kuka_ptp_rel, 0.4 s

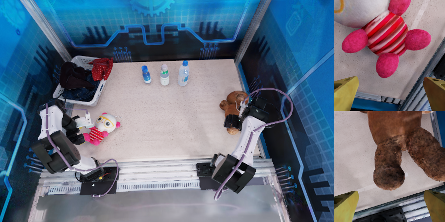R joints -34 64 57 -70 -3 -15, 178 -412 149, 22 -8 -97, -32 -95 0, 86. L joints 29 85 62 -75 5 95, 194 393 105, -9 -13 -99, -91 -39 14, 84. Camera -144 -49 978, 46 -1 -89, -5 -100 -1

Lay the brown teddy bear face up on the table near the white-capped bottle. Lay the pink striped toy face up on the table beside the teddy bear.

R: PTP_REL {A1 0.85, A2 0.64, A3 -9.54, A4 9.96, A5 0.48, A6 1.68}
R: GRIP(85.6)
L: PTP_REL {A1 0.72, A2 1.16, A3 -7.42, A4 8.12, A5 -0.06, A6 1.65}
L: GRIP(85.0)
